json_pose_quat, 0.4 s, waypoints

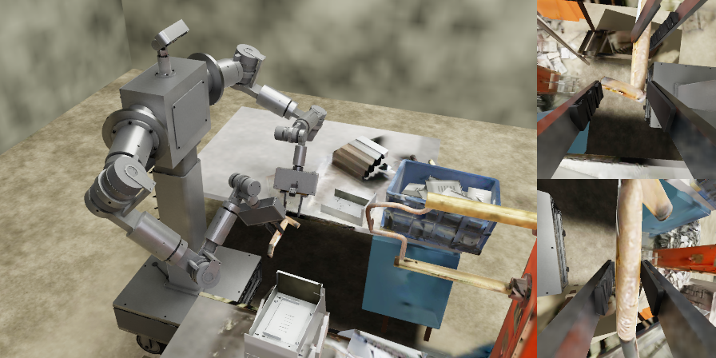R 388 -64 144, 42 27 -87, 90 1 44, 28. L 415 28 177, 2 -48 -88, -100 -8 2, 51. Camera 864 -1474 1404, -28 78 -56, 94 34 0
{"right": {"position": [0.388, -0.064, 0.144], "rotation": [0.062, 0.658, 0.707, 0.251], "gripper": 0.028}, "left": {"position": [0.415, 0.028, 0.177], "rotation": [0.173, 0.714, -0.655, 0.175], "gripper": 0.051}}

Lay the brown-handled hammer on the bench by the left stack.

{"right": {"position": [0.389, -0.064, 0.144], "rotation": [0.063, 0.659, 0.705, 0.254], "gripper": 0.000}, "left": {"position": [0.395, 0.012, 0.184], "rotation": [0.184, 0.683, -0.683, 0.183]}}
